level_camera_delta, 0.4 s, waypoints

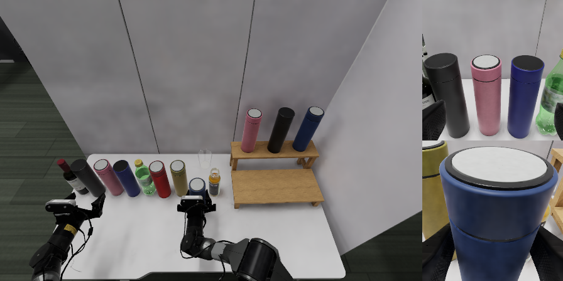R -48 792 418, 0 25 97, 100 -3 1, 64. L -430 706 358, 0 30 95, 100 1 0, 97. Camera 962, 0 75 66, 100 -1 0

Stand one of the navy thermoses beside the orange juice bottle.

R495495536502500500488 L499500500500500500501
